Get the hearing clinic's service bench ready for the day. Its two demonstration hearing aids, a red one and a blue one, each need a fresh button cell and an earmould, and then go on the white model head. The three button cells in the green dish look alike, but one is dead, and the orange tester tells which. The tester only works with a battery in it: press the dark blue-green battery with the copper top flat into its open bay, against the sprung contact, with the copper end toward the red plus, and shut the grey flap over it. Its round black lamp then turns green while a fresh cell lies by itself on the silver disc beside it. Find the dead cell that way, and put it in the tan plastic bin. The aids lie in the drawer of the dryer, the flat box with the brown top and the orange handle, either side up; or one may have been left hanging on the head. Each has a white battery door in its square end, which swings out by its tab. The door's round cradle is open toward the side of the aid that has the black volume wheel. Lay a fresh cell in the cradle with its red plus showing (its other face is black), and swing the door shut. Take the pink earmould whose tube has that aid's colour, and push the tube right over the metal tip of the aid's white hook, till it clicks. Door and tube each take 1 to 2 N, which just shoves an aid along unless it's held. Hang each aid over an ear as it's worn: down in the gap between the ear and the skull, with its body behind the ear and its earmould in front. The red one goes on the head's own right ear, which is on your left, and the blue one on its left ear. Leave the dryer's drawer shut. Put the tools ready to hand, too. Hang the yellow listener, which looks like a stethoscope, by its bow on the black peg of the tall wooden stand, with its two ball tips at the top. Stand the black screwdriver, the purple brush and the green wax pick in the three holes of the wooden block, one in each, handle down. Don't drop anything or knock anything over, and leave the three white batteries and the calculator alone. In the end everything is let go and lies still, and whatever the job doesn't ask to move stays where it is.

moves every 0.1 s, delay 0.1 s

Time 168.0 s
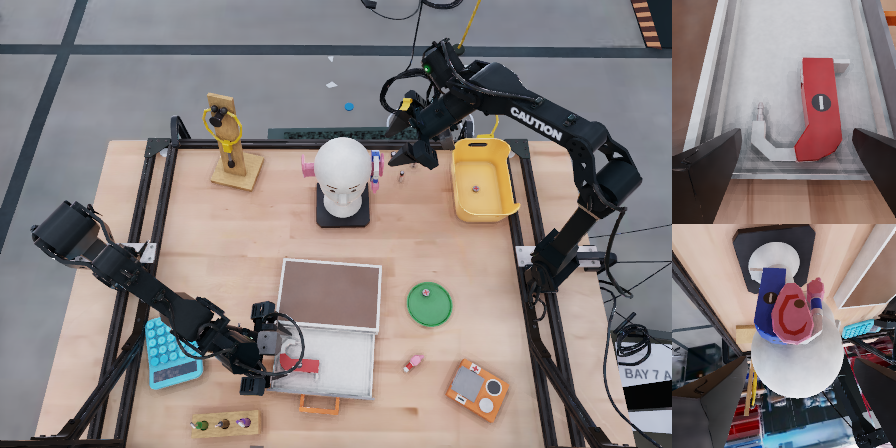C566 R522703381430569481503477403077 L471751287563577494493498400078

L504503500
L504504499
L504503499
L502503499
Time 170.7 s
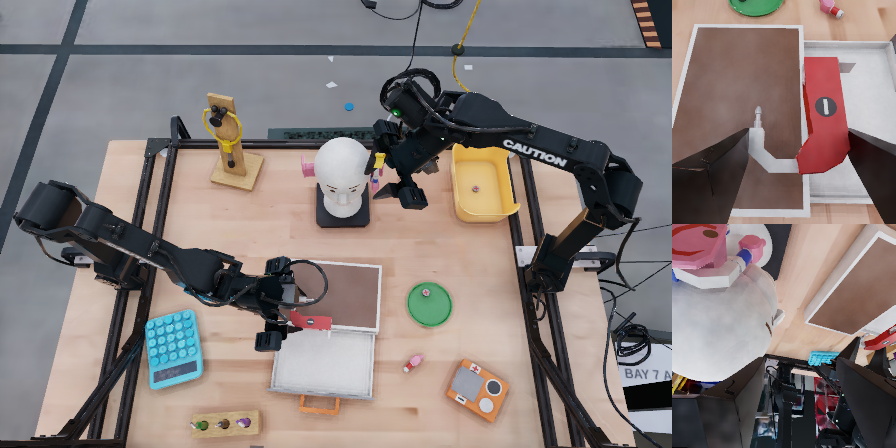C566 R511700356443581485531504405048 L480735310561579495493499400064

R488507473510492499491 L511515529
R486510470511491499491 L510521525500501498490
R490509477508493499495 L506517517
R496504490517478501500 L503513508
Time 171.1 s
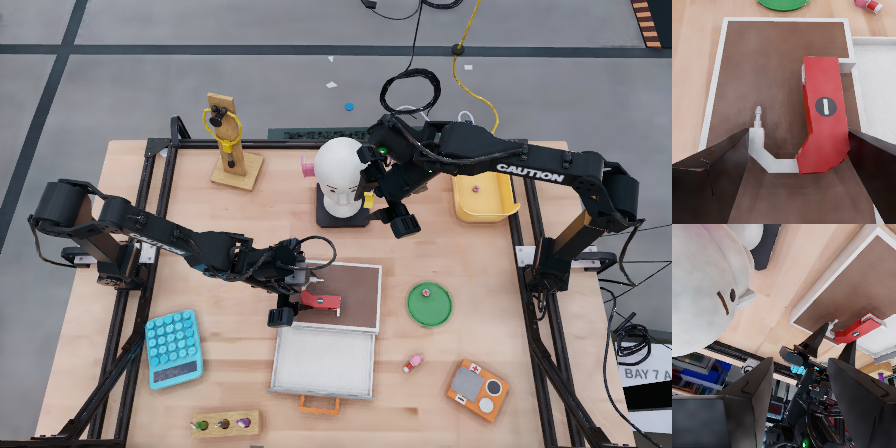C566 R506703345446583490542516410039 L484741320563577494492499400064

R500500499528461503500 L501513501
R500500500534452504500 L500509500
R500500501534452505500 L501502499
R500500500534452504500
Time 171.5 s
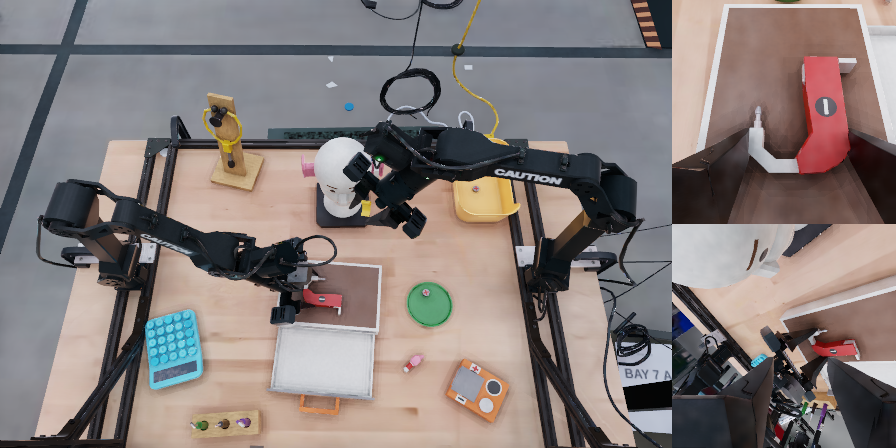C566 R506703345446584492579547461039 L484744320563577494492499400064

R500500500534452504500
R500499500534452504500
R500499500534453505500
R500499500534452505500
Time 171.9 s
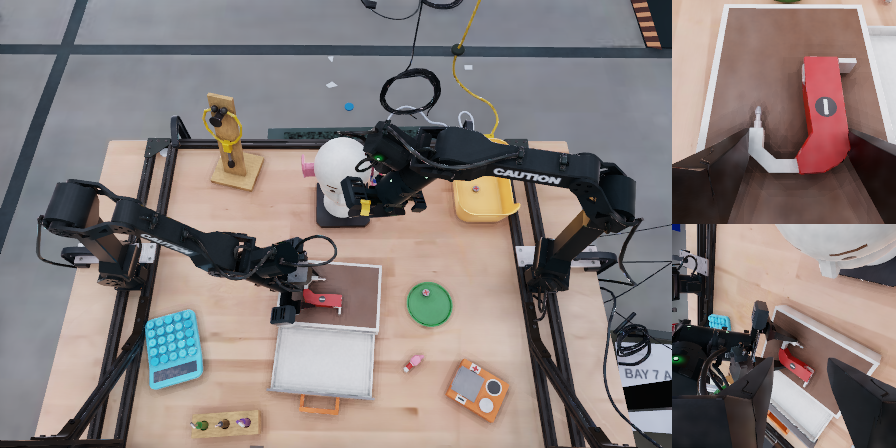C566 R506703345446584494575552541039 L484744320563577494492499400064

R500500500534452504500
R494506488524468502492
R489514475515483501492
R489516474509493500495
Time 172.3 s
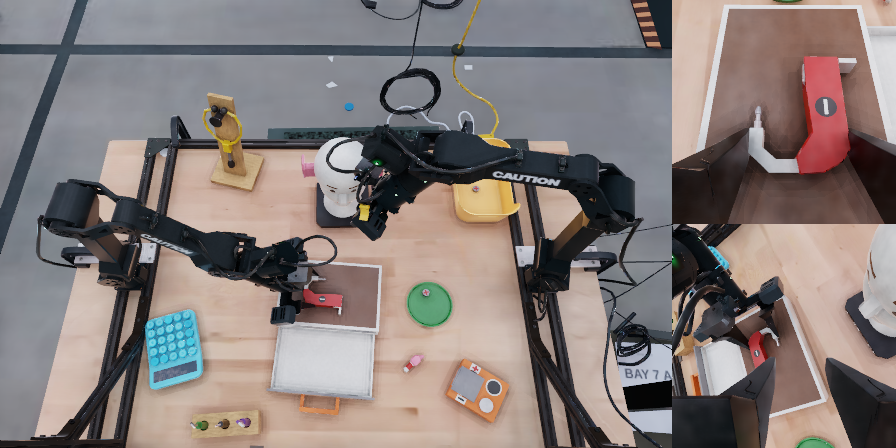C566 R504706340445583496543533584032 L484744320563577494492499400064

R489517477509493500491
R488519475509492501491
R488522473509492501495
R488523474509493501492
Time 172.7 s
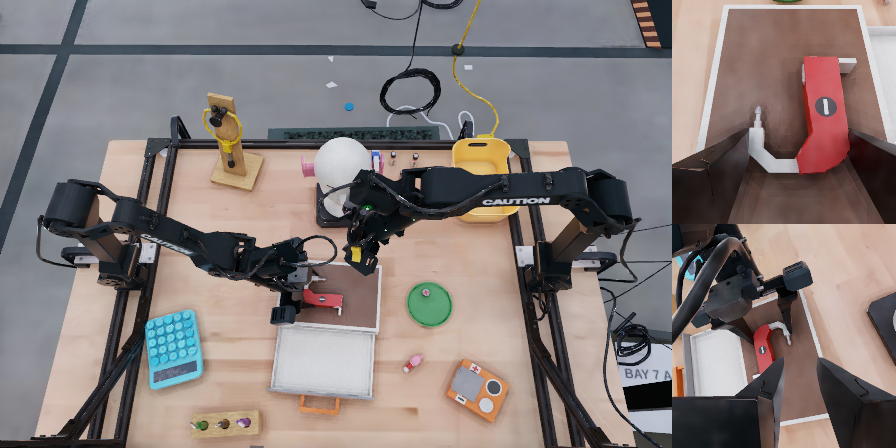C566 R499713330444583500533522592023 L484744320563577494492499400064

R488524475509493502492
R489523476508493502495
R489524476508493502492
R489525477507493502493
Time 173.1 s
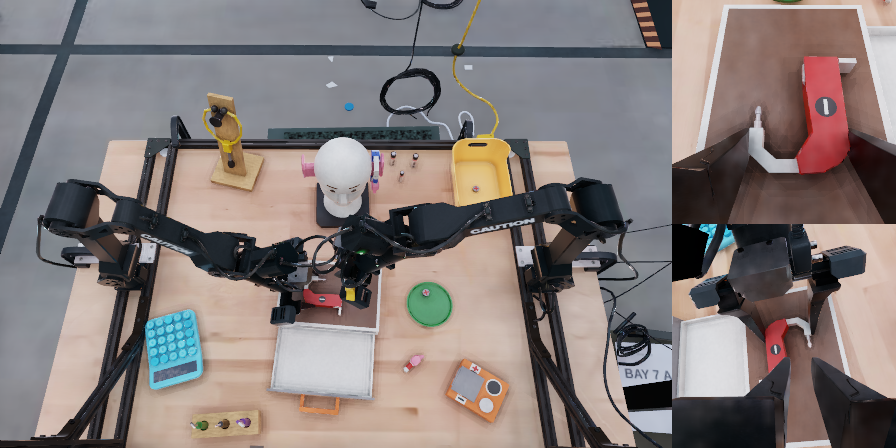C566 R495722320442581504523512597013 L484744320563577494492499400064

R490524479507494502500
R493516486505496501500
R495513489504497501491
R495513490503498501491
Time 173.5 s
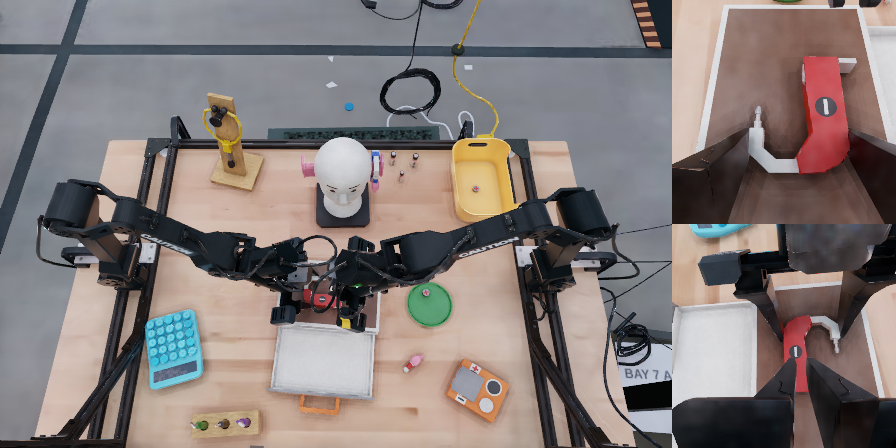C566 R492730314440580506516505599001 L484744320563577494492499400064

R496513490503498501500
R497510493502498501500
R497507494502498501500
R497506495
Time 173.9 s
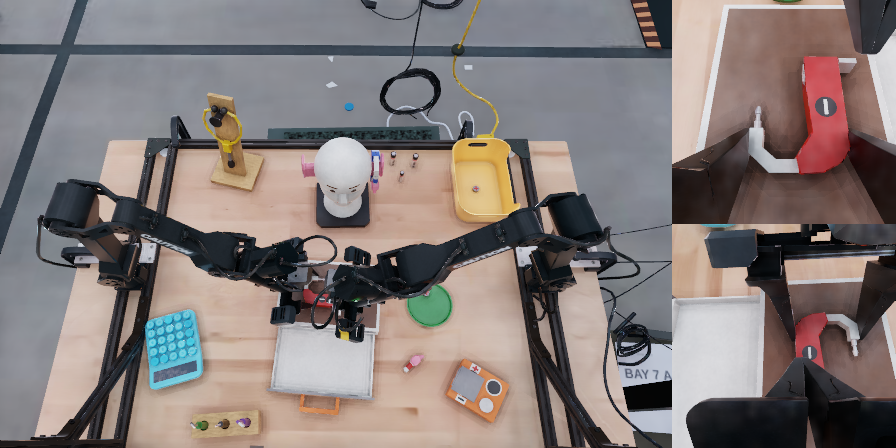C566 R490735311439579507513502599000 L484744320563577494492499400064

R498505496502499501500
R498504497
R499504497
R499504497501499500500
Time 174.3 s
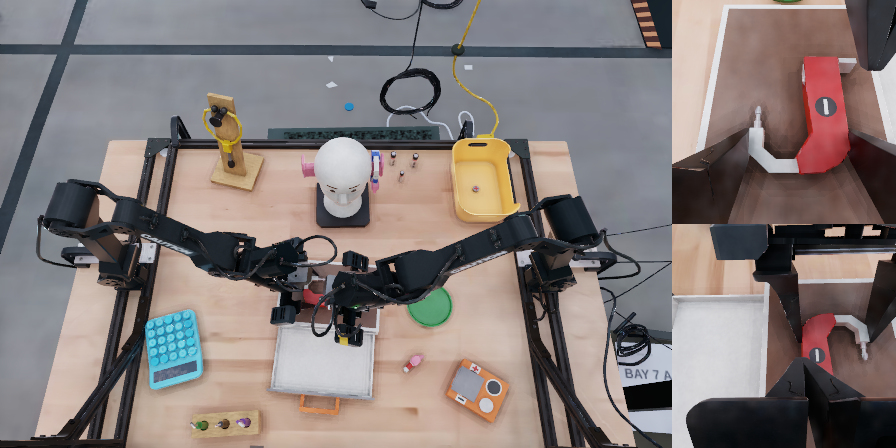C566 R490737309438578507512500599000 L484744320563577494492499400064

R499503497
R499503498
hold
hold
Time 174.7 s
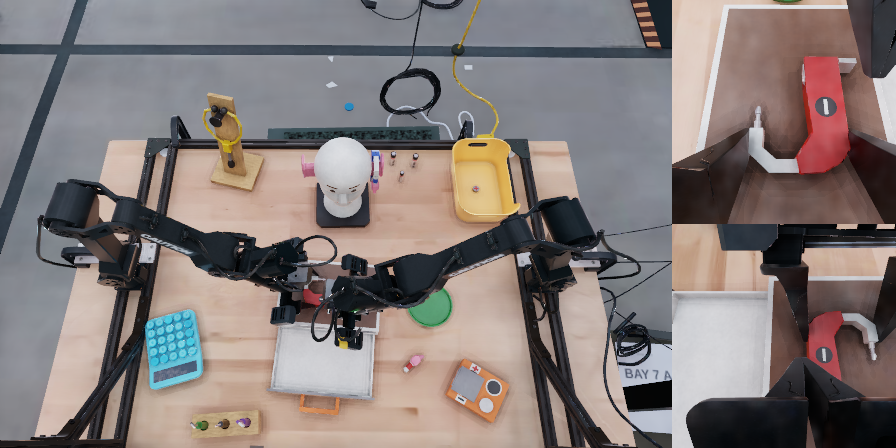C566 R489738308438578508511499599000 L484744320563577494492499400064

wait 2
R499511501
R499520502
R503522500
R506516496
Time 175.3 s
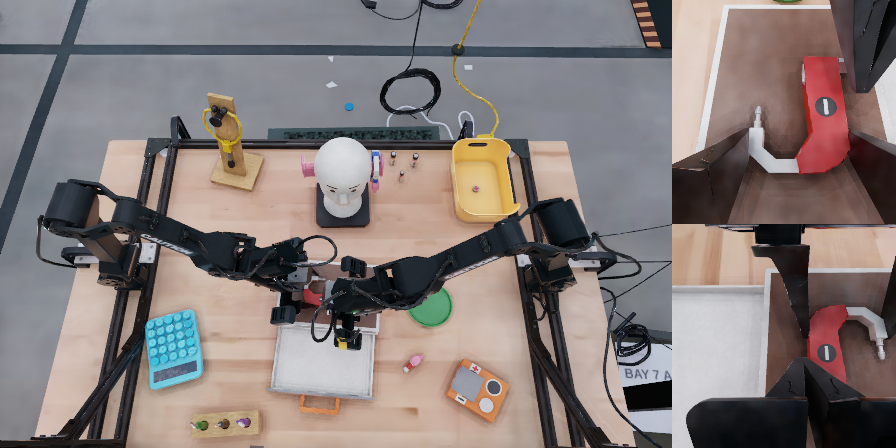C566 R489742309438578508511499599000 L484744320563577494492499400064

R511508493
R515504492
R518501494
R520502497
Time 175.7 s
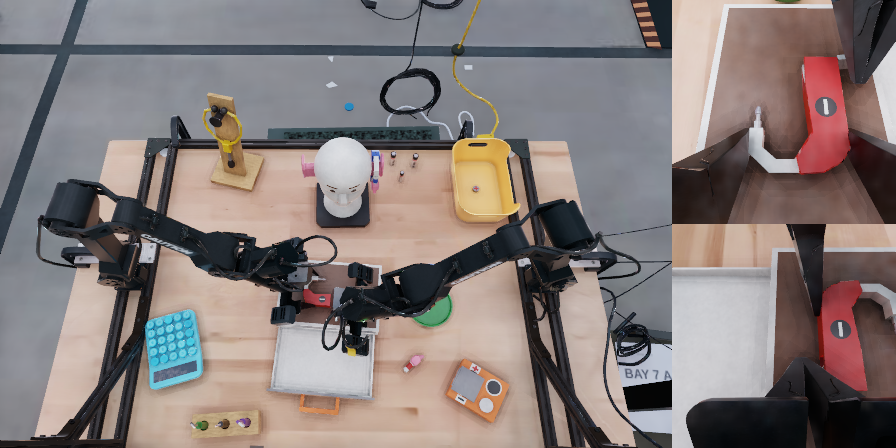C566 R494745306437577508511499599000 L484745320563577494492499400064

R520503502
R518503506
R516502509
R514500513
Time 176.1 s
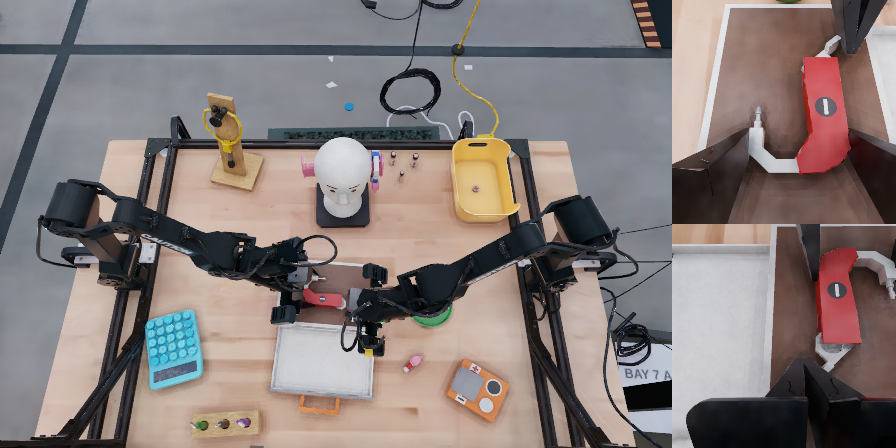C566 R502746307438578507511499599000 L484745321563577495493499400064

R512501516
R509501517
R505501518
R503500518
